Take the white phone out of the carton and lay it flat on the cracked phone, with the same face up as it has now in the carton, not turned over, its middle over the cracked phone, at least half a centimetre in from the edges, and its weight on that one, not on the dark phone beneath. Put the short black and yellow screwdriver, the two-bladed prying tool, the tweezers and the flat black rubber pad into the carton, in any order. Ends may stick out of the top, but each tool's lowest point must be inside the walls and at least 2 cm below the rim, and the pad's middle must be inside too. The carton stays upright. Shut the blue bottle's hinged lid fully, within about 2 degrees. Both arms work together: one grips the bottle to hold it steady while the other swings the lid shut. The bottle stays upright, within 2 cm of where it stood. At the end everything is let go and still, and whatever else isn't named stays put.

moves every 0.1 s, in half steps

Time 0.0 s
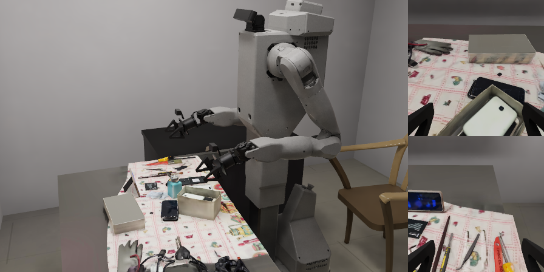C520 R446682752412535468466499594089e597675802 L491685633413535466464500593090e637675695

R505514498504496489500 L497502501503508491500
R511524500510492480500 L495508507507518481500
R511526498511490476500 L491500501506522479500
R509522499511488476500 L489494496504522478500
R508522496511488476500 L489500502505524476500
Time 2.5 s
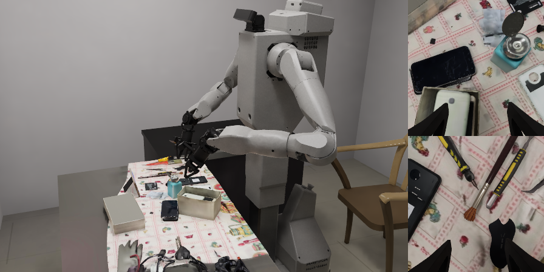C520 R466714738481593467428509569055e524652852 L477693652448584514530502595059e604644600

R485546575555490473500e296358503 L554556379481520435500e366248356
R479540580549494478500e315362504 L555552371482516440500e381258368
R474532582545496483500e333366506 L555546365482510444500e394266377
R470526581541500488500e350372506 L554542362481506448500e407276388
R467520577536502490500e368380506 L554536362483504453500e418288399
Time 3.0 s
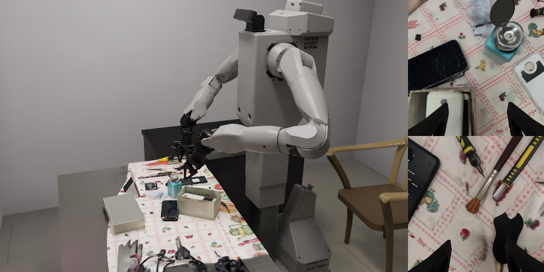C520 R468718739490597477425508566055e509644852 L478696654458589517538500592059e595634593

R465514572531502492500e383386505 L551530363484500458500e429300410
R465508566526504495500e398394505 L549526364484498462500e441316418
R463508559522504498500e410406501 L545528369485496465500e447332429
R465510549520504499500e422420498 L542530375486494469500e457352439
R464510540515504499500e432432494 L537530384487494472500e463370450
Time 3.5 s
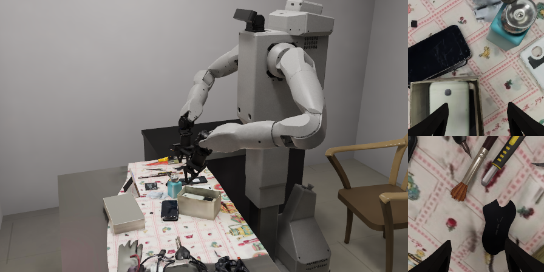C520 R468721745494599486425505565055e497634852 L480699650467593515541500591059e589623587

R466510528513504500500e442446489 L532530392489494477500e469390458
R468508518508502501500e451456488 L525530405491494479500e474410467
R469500508e467470490 L520522418493494485500e480426473
R470490500 L512514434493494489500e486444480
R478486492498502506500 L505504453496496494500e492462488
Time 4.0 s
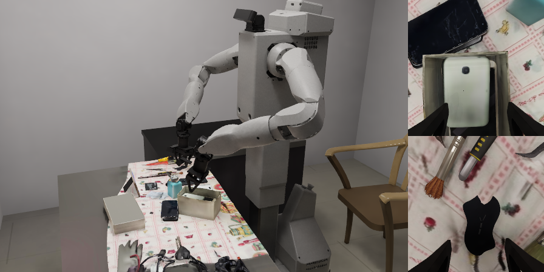C520 R465724749494599492425501566055e490628850 L485704639476596511539499592059e586613583

R489492494 L495496473e496480494
R494494493 L493494491
R493494495
R493494495 L503502503
R495496496 L503504503
R496496499 L503504503
R496498499 L504502501
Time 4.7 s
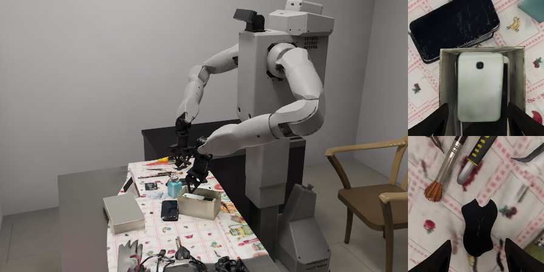C520 R464723749494599491425501567055e490628850 L484703636475596510538500592059e586611582

hold
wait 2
R497510497 L504518501
R495520492 L507534503
R495526496 L509538499498502499513
R503524493e480492484 L509532503499502497513
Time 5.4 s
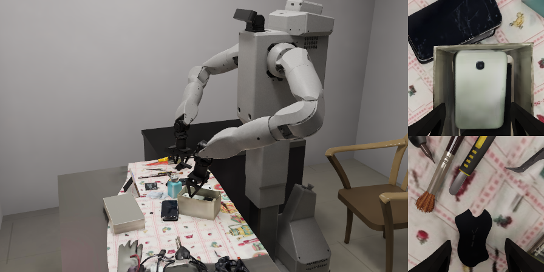C520 R462726748492599491426500567055e490629849 L485708636475596510539500592068e585612583

R508522496e479486488 L501522503500500500507
R497512497 L498518499
R482502491 L501520498
R495508496 L501522498
R501510498 L500520500
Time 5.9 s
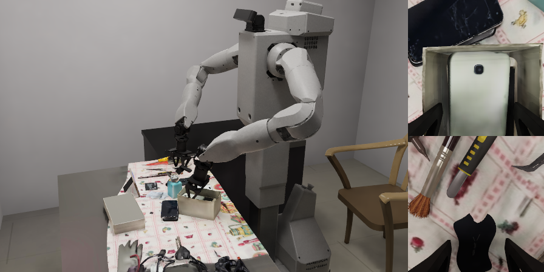C520 R462729748493599491426500567055e487627847 L484712636475596511538500592072e584614584

R503510497 L503516499
R504510500501502498460 L503510499498500499474
R506506500501502498460 L501506496498500499474e505510504
R503506503500500500461 L503504499500500500485
R502506505500500500461 L507508498501500498485
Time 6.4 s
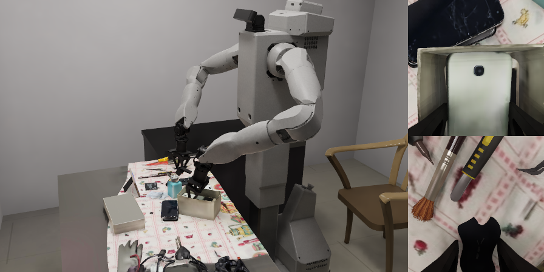C520 R462729747493599491426501567040e487628847 L484713637475596511539500592061e584615584

R500506504502500501461 L503504497499500497485
R503506503 L503504499
R503480503 L505478498
R502452505 L508450496
R502436501 L507434498
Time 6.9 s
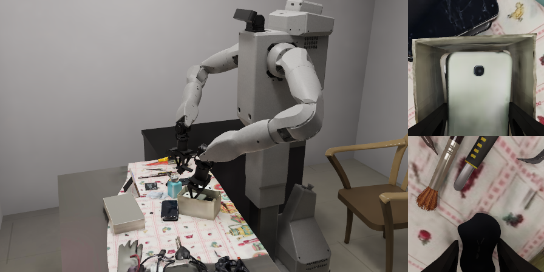C520 R464726748494600492427501568040e487627848 L487710637478597511539499592061e585614584

R492430499e487460517 L497428497
R488456498e488470508 L487450495
R488478498 L493478502
R498496499 L499494502
L501496503
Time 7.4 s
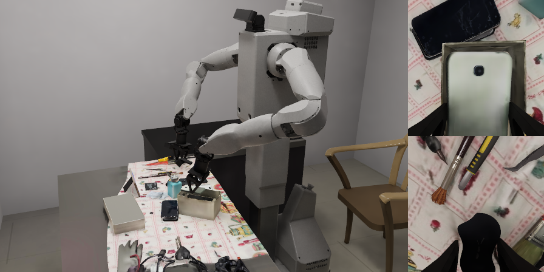C520 R462718747493599491426501568040e486622850 L485703635476597510538500592061e587611582

L499494504
L499494504
L500498504
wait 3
L480498497502514501490
L460496493502528501490
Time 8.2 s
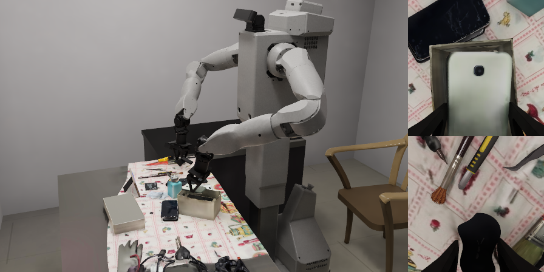C520 R462718747493599491426501568040e485622849 L486703637479597514546497589061e586610582

R501482481499492502490 L435490480499534504490
R498464461497484503490 L424486480498536506490
R496450443495478507490 L427482483500532506490
R494442431493476506490e463482467 L438484488500526506490e459502508
R495444434493478506490e461478466 L448488489499524504490e469512510
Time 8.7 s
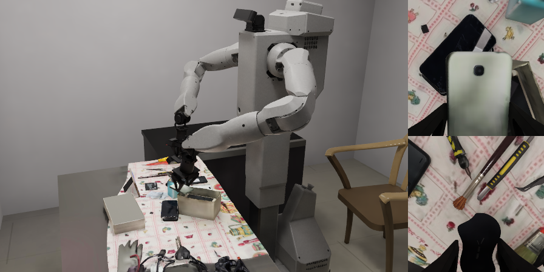C520 R463710739492599489417499556040e481621846 L471700634481596520569499572061e574607583

R491442433495476507490 L452500491499528502490
R494446430495474507490 L453508489501534498490
R499464451494482504490 L460500493500522500490
R506472451495480502490 L441482491500522506490e468520516
R506472445497474503490e459468457 L436482493502534505490e463526520
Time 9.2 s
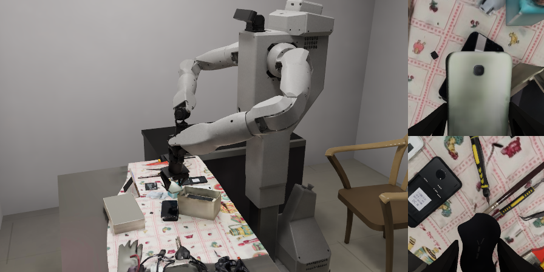C520 R464702727492598485408498539040e474617838 L461699633486596526586499551061e564609586

R503470429496468505490 L444504485501536503490
R501464411492466505490 L457518488499536497490
R502472415492464505490 L458506493500538500490
R509484420492464504490 L452496493499540504490e458526527
R517496427495464502490 L457494488498538506490e469532525
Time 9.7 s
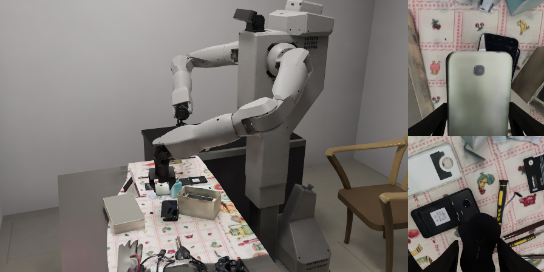C520 R466698709495597477400497509040e463610823 L450699630494596529598500519061e553612592

R519500426496464500490 L478514490501536503490
R522500425496464500490 L515540493500538496490
R515494420492464504490e485510437 L519538490496538499490
R515492420493464502490e491518439 L515532489497538501490e500526513
R523504427496466500490 L516534487497536501490e504532512
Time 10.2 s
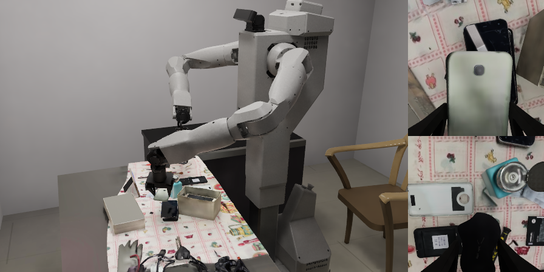C520 R470697691502596472403495477040e458609807 L452706628504596527599501484061e550617595

R530514437500466500490 L517554489497528501490
R528500425499464502490e489506426 L525576496498524499490
R517486415496466505490e494512425 L516576502499514497490
R519496422497468503490 L504564501e495544526
R533510435504466501490 L496542500e499538521
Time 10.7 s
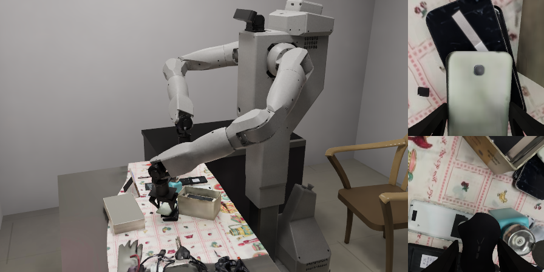C520 R476700675509596475414495449040e456609789 L455722626508597525595500470061e549624599

R528502430502466505490e502510420 L499526504
R524490419500468506490e509516420 L502516501
R527496422502470505490 L499512497
R533508433507468505490 L498510493499500502521
R533500429505466504490e517512415 L496506492499500502521
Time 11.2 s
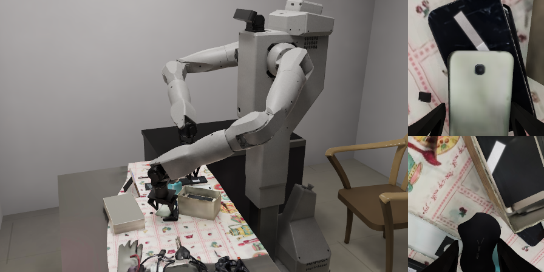C520 R482701659511598482433494426040e457609768 L454724627507596526595501470072e548626601

R526490420502468505490e521520420 L500504494500500500516
R526494420502472505490 L502504494
R535510436507470505490 L501478496
R535502430504466506490e532518420 L502450494
R525500433502470507490e537534435 L501436479509492499500
